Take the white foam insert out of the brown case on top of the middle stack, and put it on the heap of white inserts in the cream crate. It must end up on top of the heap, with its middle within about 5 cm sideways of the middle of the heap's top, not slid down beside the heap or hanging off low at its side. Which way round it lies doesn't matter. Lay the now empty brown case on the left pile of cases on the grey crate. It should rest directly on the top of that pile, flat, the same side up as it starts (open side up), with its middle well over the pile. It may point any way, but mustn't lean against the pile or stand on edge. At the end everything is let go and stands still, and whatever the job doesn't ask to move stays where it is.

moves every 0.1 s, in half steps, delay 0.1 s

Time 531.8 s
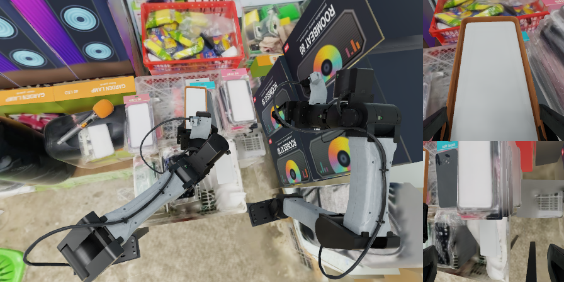C573 R571643312463585538593535513089 L507675315497550587600507499076

R430480481492512558500 L427434468492544533490
R429480480490512559495 L430436466492548536490
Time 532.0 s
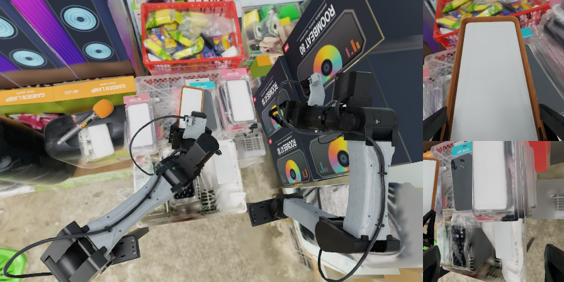C573 R567643311455580539589545509084 L501671313501551586599514490076

R425478478488510559500 L433446463492550536490
R425478475488508559495 L434452462492550536490
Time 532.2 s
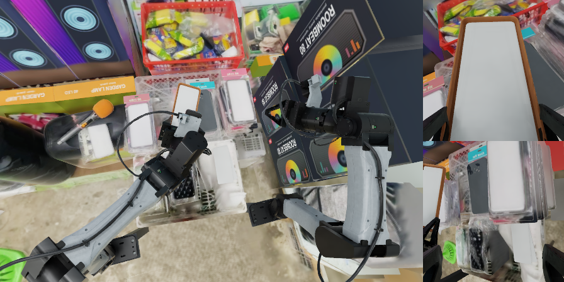C573 R563642311446574541582557506081 L496664312505553585596522481076

R425478475486508560500 L436454460492550536490
R428480473483508560495 L446456462495548537490
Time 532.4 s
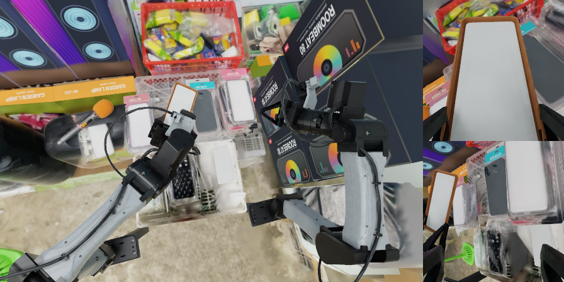C573 R558641311438566542574567504078 L490660310509556583591529471076

R428480470480508560500 L453456464499546538490
R430482468478508559495 L468456470506540540490
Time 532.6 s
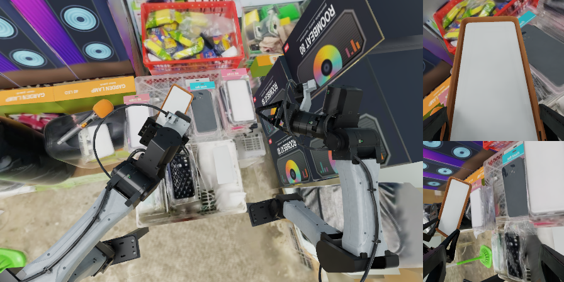C573 R553640310430557544564577503075 L486658307511559580584537461076

R433484469475508559500 L478450474513534539490
R437488468472508559495 L487450479520526541490
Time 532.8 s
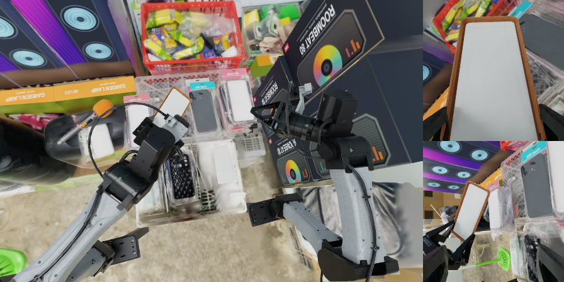C573 R547638309424546545553585502072 L483656306512560579576546454076

R438492469469508556500 L490450482524520543490
R440494471467508556494 L491452481528516544490
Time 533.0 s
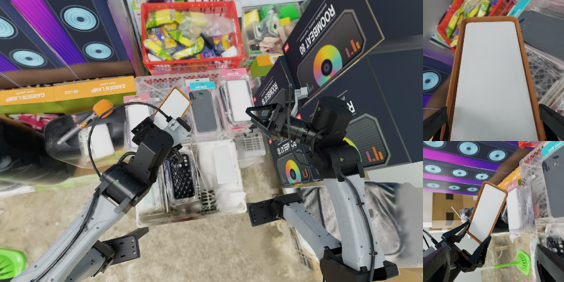C573 R542636308418535546540592501069 L483655305511558580568554451076

R444496475467510553500 L490452482530514546490
R447502485467512550495 L487462482528510547490
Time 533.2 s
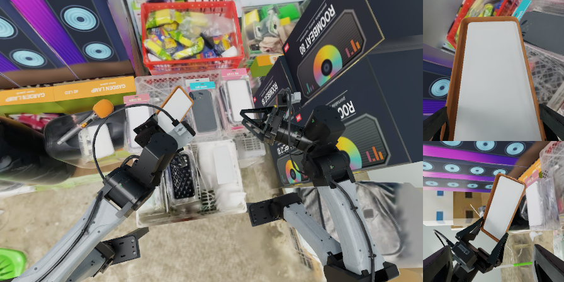C573 R536635305414523545526597499065 L485651305509553584560564453076

R448506495469514546500 L487476482525508550490
R442512513469514538495 L491490487525508553490
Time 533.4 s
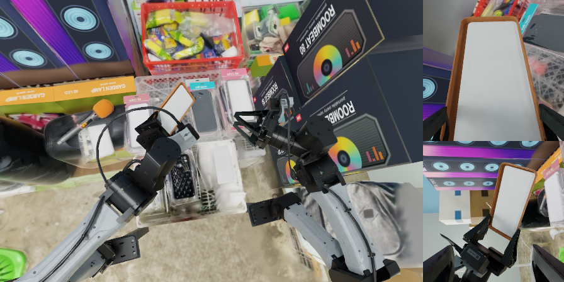C573 R531634303411513544512599496062 L486648304506547588552574457076

R437514526471516528500 L494494490523508554490
R433516542478514517495 L496500493522506552490
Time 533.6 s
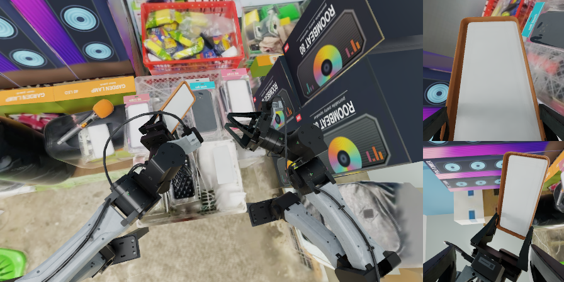C573 R526633302410505544502600492059 L487646304504541591543582462076

R433524551483514507500 L499506493519506552490
R449522545487512503500 L498516494513504545490
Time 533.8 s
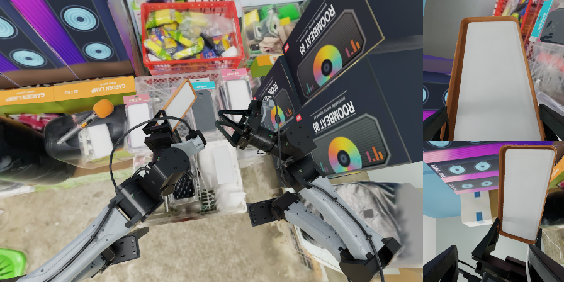C573 R521633304411503545498599489057 L488644304502535594536587466076

R455508537495510504500 L499524496508504546490
R463490530502508506500 L503526497510504545490
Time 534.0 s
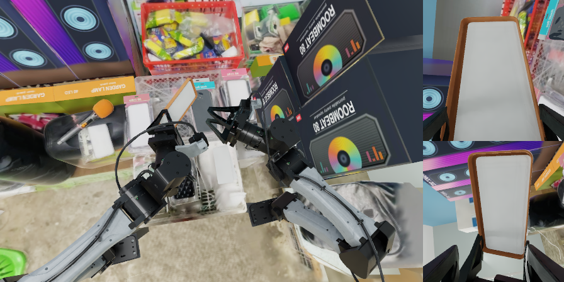C573 R515640309412508546499598482055 L489643305500528596526593473076

R461490526504506505500 L506526498509504543490
R475482520504506505500 L499528496502504536490
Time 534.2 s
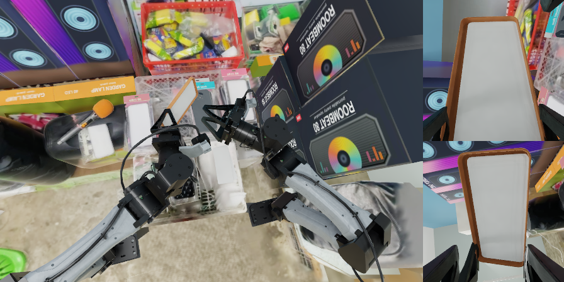C573 R512642311412508547499598481055 L491643305499524597518596477076

R481478514505504506500 L496528495501502531490
R484480512505504506500 L498522494503502524490
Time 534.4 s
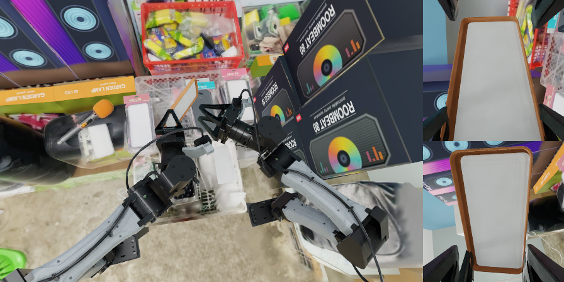C573 R510643312413508548499598481055 L491644305497522598511597479076

R481486509505502506500 L500524494501504523490
R483492507 L500528494501504523490
